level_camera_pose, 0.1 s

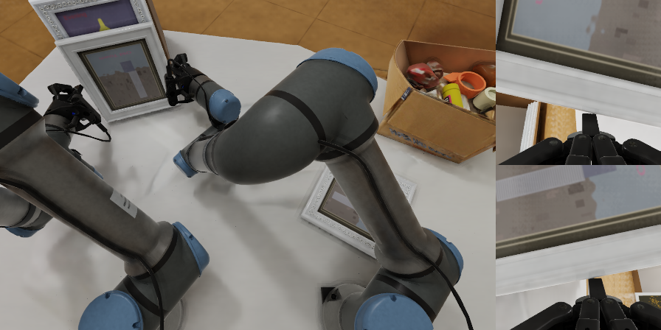R -247 600 629, -62 26 74, 8 -92 39, 0. L -522 595 538, -14 27 95, 29 93 -22, 0. Camera 745, -1 91 43, 100 1 0
R438650407438526574508408539000 L369649384486527595529593478000

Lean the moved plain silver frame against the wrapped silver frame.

R437650407437526573508408539000 L371649385487527595529593478000
